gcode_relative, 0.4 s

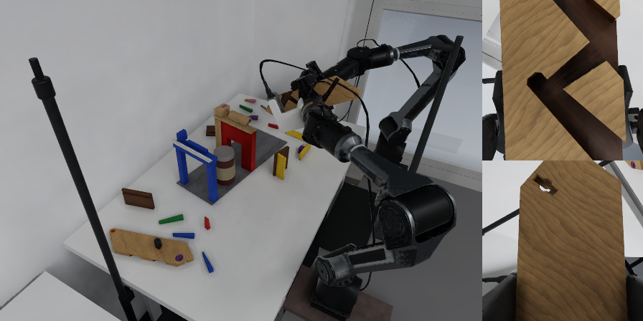R 230 0 330, 38 90 -23, -51 0 -86, 67. L 208 10 344, 39 -89 -22, 50 0 87, 88. Camera -27 787 775, 38 -68 -63, -87 -49 0

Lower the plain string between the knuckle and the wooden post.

T1 G91 G1 X0.0 Y0.0 Z0.0 A0.0 B0.0 C0.0 S25.1
T2 G91 G1 X0.3 Y0.1 Z0.0 A0.0 B0.0 C0.0 S84.2
